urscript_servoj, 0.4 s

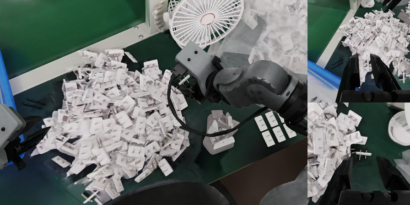R joints -30 -53 27 -14 72 60 -15, 282 -151 41, 45 25 -86, 47 -88 -2, 44. L joints -17 64 -2 -12 -28 32 -59, 277 154 123, 33 -72 -62, -91 -43 1, 21. Camera 96 1 737, 24 -9 -97, -35 -94 0
servoj([-0.5215, -0.9309, 0.4677, -0.2377, 1.2519, 1.0401, -0.2704]) # right
rq_move(116) # right
servoj([-0.2910, 1.1122, -0.0379, -0.2090, -0.4877, 0.5591, -1.0356]) # left
rq_move(188) # left

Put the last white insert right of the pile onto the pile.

servoj([-0.5312, -0.9040, 0.5060, -0.1962, 1.1965, 1.0093, -0.2411]) # right
rq_move(115) # right
rq_move(191) # left
